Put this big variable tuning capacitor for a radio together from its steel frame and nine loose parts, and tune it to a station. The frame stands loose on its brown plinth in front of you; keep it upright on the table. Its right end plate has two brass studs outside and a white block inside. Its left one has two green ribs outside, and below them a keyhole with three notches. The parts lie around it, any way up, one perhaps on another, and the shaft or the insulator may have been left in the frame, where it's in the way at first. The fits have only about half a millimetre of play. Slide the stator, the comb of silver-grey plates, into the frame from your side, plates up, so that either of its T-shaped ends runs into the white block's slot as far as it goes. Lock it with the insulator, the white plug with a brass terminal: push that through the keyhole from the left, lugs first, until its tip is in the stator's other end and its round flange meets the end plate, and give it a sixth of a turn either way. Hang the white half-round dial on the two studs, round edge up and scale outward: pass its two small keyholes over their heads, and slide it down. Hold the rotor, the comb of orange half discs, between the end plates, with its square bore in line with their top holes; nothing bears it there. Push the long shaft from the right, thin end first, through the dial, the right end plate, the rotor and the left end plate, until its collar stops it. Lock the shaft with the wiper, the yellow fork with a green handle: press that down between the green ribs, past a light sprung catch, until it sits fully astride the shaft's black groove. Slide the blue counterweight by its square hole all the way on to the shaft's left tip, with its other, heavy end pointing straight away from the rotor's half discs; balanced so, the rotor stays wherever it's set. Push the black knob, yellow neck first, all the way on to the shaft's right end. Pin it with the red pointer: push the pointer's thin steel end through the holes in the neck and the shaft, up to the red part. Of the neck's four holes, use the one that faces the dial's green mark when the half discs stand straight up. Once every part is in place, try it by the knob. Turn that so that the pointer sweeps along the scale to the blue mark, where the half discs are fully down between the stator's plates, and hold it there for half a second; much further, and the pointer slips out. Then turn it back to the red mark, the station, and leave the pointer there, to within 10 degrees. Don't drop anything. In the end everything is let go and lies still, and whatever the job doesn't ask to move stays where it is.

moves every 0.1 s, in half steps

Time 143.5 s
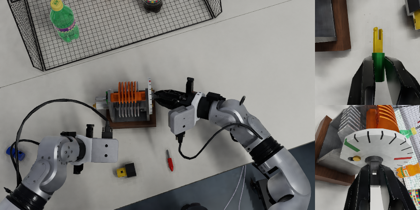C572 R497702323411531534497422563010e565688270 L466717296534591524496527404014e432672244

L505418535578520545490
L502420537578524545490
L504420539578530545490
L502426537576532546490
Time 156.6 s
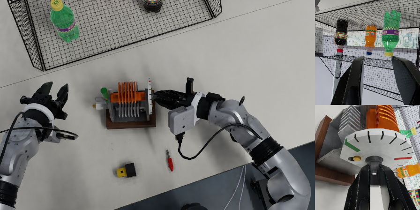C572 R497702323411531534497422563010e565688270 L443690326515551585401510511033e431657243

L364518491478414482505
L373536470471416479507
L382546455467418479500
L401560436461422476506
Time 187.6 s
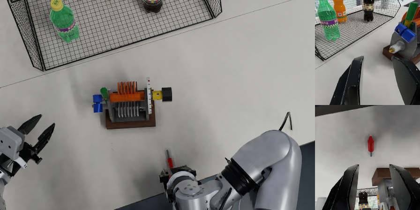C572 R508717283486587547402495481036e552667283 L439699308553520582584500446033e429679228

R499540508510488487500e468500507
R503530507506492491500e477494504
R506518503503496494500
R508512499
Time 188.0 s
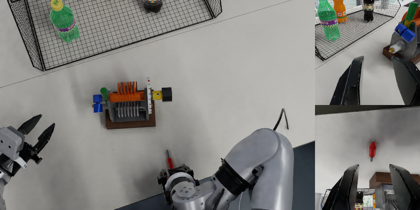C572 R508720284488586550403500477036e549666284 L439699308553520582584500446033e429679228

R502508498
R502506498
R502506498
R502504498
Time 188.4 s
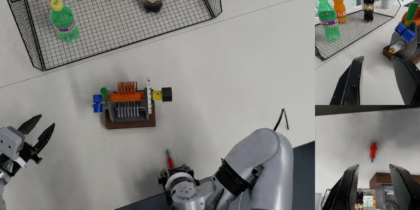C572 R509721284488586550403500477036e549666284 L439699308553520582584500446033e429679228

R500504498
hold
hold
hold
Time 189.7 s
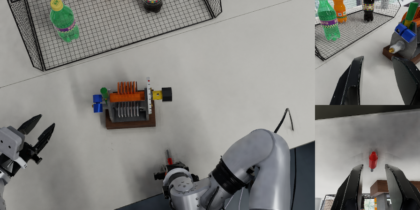C572 R507727287488586549402498479026e548668284 L439699308553520582584500446033e429679228

R501516508
R501514506
R501508504
R502504500
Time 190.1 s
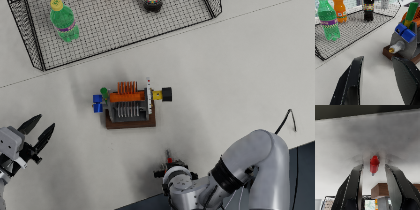C572 R507728289488586550402499479026e548668284 L439699308553520582584500446033e429679228

hold
hold
hold
R500502498500500500475
R500502498500500500475
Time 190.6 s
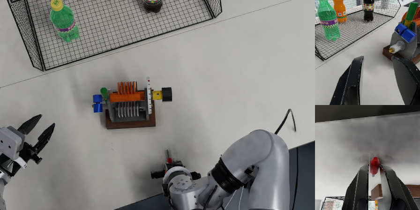C572 R507729288488586549402499479011e548668284 L439699308553520582584500446033e429679228

R500500500500500500488
R500500500500500500492
R500500500500500500492
R500500500500500500492
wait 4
R500488500
R500474500
R497454504491508509492
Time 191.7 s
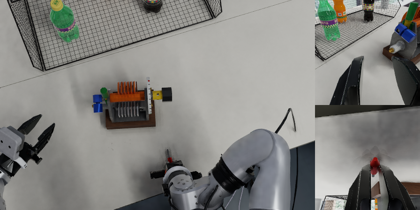C572 R507726289488586549402498479009e549667284 L439699308553520582584500446033e429679228

R497442508481518519492
R494432515467530531492
R485426520459534540492
R481420531450542545492
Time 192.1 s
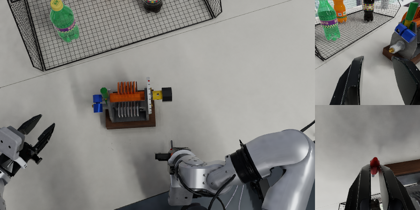C572 R508716292482592535402480500009e559659281 L439699308553520582584500446033e429679228

R476416537447544550492
R473412544447548554492
R472412546447548556492
R474416551447550556492
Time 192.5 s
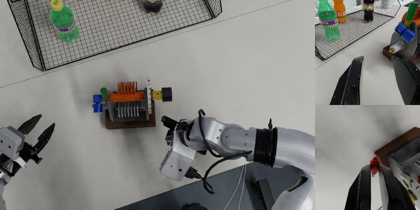C572 R506704299463592514416461538009e565656278 L439699308553520582584500446033e429679228

R475416555446552558492
R477418557446552558492
R480420560447552556492
R479426557447552556492
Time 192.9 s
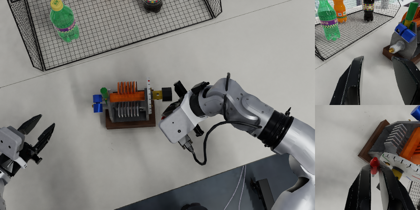C572 R503694308439579501446458573009e566658278 L439699308553520582584500446033e429679228

R481430558446552558492
R483444554449550555492
R486454550453546551492
R489470541465538541492
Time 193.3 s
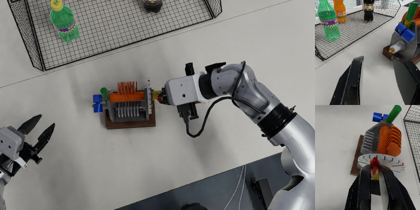C572 R500689316420560500481474595009e564662279 L439699308553520582584500446033e429679228

R491482531472530534492
R493494521484520524492
R491500517491512517492
R494492511498506512492
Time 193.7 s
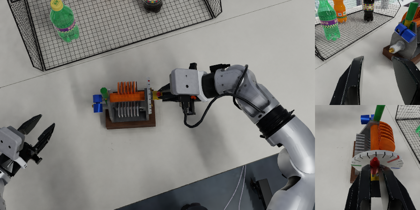C572 R499692319415552503494484598009e564666279 L439699308553520582584500446033e429679228

R494484509503502509492
R497478506503502507492
R497478506503502507492
R497478506501502506492
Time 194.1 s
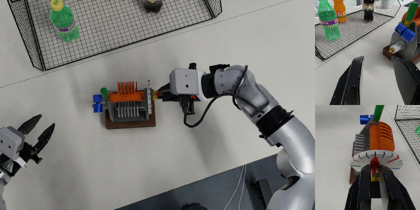C572 R499692319414551503494483598009e563666279 L439699308553520582584500446033e429679228

R497480506501502506492
R497484506
R498488502
R498492502
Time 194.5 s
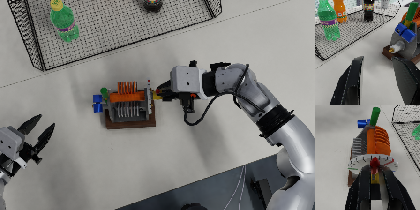C572 R499690320413549504495483598009e563666279 L439699308553520582584500446033e429679228

R498496500
hold
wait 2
R502502500
R504506503498500498492
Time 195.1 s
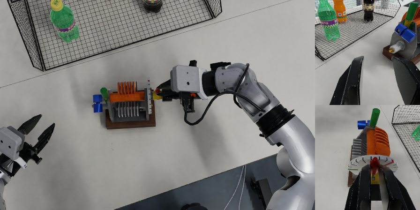C572 R499689320413549504495483598009e563666279 L439699308553520582584500446033e429679228

R501508504
R501508504
R502510502
R502512500
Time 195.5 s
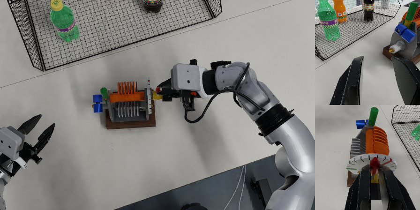C572 R499690321413549504496484599009e563666279 L439699308553520582584500446033e429679228

R500514500
R500516500
R502518500
R504518501
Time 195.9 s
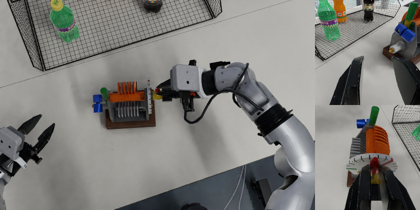C572 R499690321413549504495484599009e563666280 L439699308553520582584500446033e429679228

R504516501
R502512500
R502510500
R502510500
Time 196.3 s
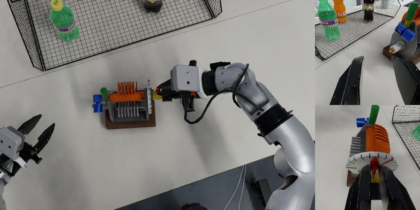C572 R499691321413549504495484599009e563667279 L439699308553520582584500446033e429679228

R502510500
R502508500
R500506500
hold
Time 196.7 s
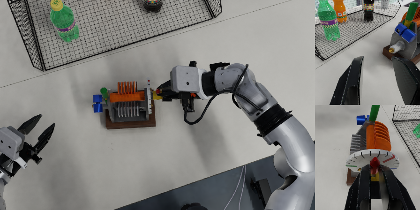C572 R499692321413550504495484599009e562667279 L439699308553520582584500446033e429679228

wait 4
R500498500
R500500500
R500504500
R500508502
R500510502
R500512502
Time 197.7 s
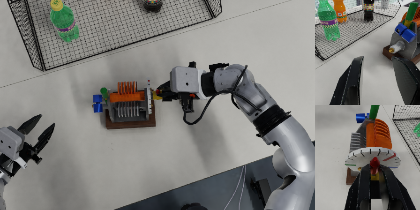C572 R499694321413550504495484599009e562668280 L439699308553520582584500446033e429679228

R500514502
R500512502
R500512502
R500514502
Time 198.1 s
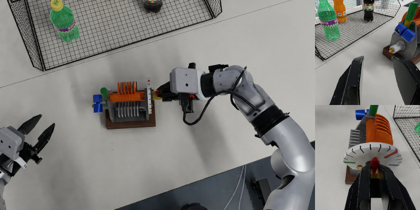C572 R499696322413550504495484599009e562669280 L439699308553520582584500446033e429679228

R500512502
R500506502
hold
hold
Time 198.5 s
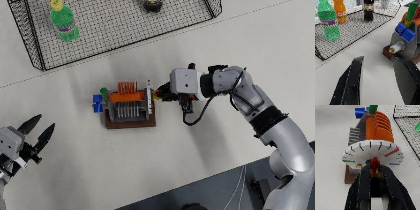C572 R499697322413550504495484599009e561670280 L439699308553520582584500446033e429679228

hold
R500502500500500500514
R500502500500500500514
R500502500498500500511
hold
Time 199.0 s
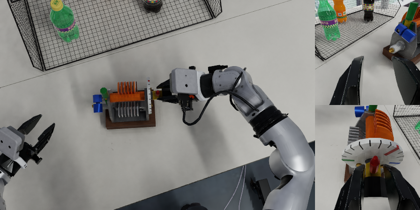C572 R499697322413550504496484599022e561670280 L439699308553520582584500446033e429679228

hold
hold
hold
R518486499
R535476497
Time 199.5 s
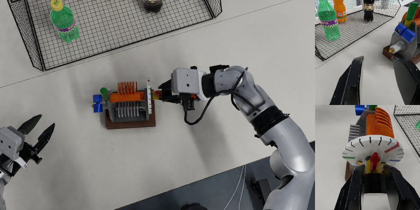C572 R501697322414551504496484599022e563669279 L439699308553520582584500446033e429679228

R550468490510500502500
R550468480518500503500
R533482481544504501507
R512492486565506500507
